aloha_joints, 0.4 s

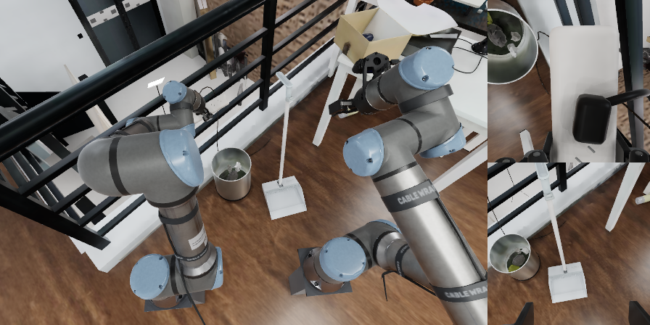R joints -71 -53 -111 -78 82 16, 371 -332 973, 48 3 -87, 2 -100 -2, 87. L joints -86 -110 -108 -22 73 -110, 683 121 705, 51 -25 -82, 83 39 40, 55. Camera -123 11 1529, 53 -3 -85, -8 -100 -1
[-1.500, -1.915, -1.887, -0.377, 1.278, -1.919, 0.63, -1.240, -0.924, -1.943, -1.360, 1.437, 0.283, 1.00]

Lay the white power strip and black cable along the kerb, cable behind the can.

[-1.389, -1.801, -2.271, -0.213, 1.253, -1.873, 0.16, -1.240, -0.924, -1.943, -1.360, 1.437, 0.283, 1.00]
